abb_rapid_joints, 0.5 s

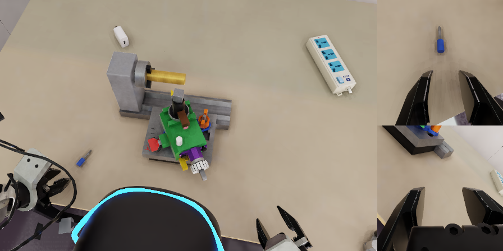R joints 36 -60 4 -26 11 -20 7, 207 -158 82, 78 55 -30, 62 -63 47, 46. L joints 51 76 22 -19 -64 11 -17, 176 296 41, 65 -21 -73, -30 -96 2, 31. Camera 46 -38 710, 44 13 -89, 28 -96 0
T_ROB_R: MoveAbsJ [35.9,-60.0,3.8,-25.7,10.8,-20.4,7.3], vmax, fine, tool0;
T_ROB_R: g_MoveTo 45.6;
T_ROB_L: MoveAbsJ [51.1,76.4,22.0,-19.4,-63.8,11.4,-17.3], vmax, fine, tool0;
T_ROB_L: g_MoveTo 31.1;

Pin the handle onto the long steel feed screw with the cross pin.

T_ROB_R: MoveAbsJ [56.0,-83.0,-35.0,-17.9,51.9,12.8,29.6], vmax, fine, tool0;
T_ROB_R: g_MoveTo 46.3;
T_ROB_L: MoveAbsJ [51.1,76.6,23.7,-18.7,-64.5,11.6,-17.5], vmax, fine, tool0;
T_ROB_L: g_MoveTo 30.0;
